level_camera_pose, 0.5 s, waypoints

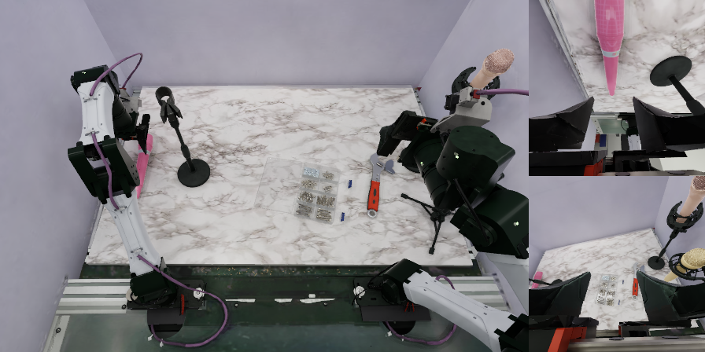R 291 458 371, 5 19 98, 98 16 -8, 87. L -404 725 516, 0 100 3, 100 0 5, 74. Camera 840, 1 86 50, 100 -1 0
R573615343505519598598516492087 L399681379500600503600500505074

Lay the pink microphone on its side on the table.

done
